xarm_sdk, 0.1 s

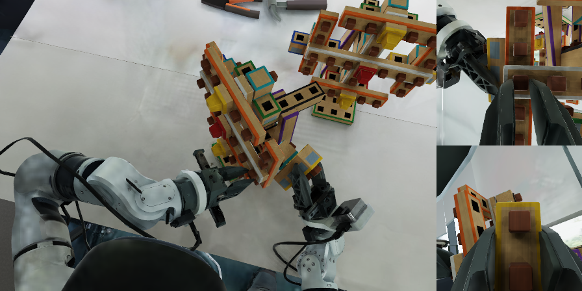R 284 -126 204, 51 49 71, 82 -51 -25, 31. L 244 -40 194, 55 -68 -49, 78 63 0, 13. Camera 90 -33 687, 37 9 -92, 24 -97 0
right.set_servo_cartesian([284.5, -125.9, 203.9, -19.3, -41.5, -108.8])
right.set_gripper_position(323)
left.set_servo_cartesian([244.1, -40.0, 193.5, -179.4, 61.0, 129.6])
left.set_gripper_position(136)

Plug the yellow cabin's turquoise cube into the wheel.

right.set_servo_cartesian([280.0, -119.9, 203.7, -16.5, -43.1, -112.4])
right.set_gripper_position(0)
left.set_servo_cartesian([243.9, -40.1, 193.3, -179.5, 60.9, 129.4])
left.set_gripper_position(0)
